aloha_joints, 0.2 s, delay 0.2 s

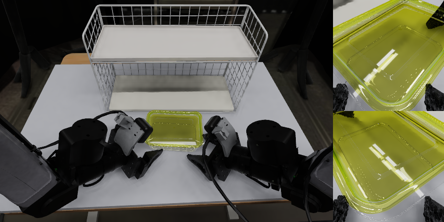R joints 45 95 7 58 -5 -1, 217 -76 14, 55 66 -51, 76 -64 -2, 76. L joints -44 100 10 64 6 4, 229 54 27, 55 -71 -44, -79 -61 -1, 75. Camera -18 31 464, 62 -5 -78, -5 -100 2
[-0.774, 1.742, 0.177, 1.110, 0.111, 0.078, 0.80, 0.787, 1.663, 0.117, 1.018, -0.090, -0.018, 0.80]

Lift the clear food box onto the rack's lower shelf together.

[-0.765, 1.702, 0.133, 1.103, 0.133, 0.089, 0.81, 0.783, 1.606, 0.106, 0.991, -0.097, -0.031, 0.80]
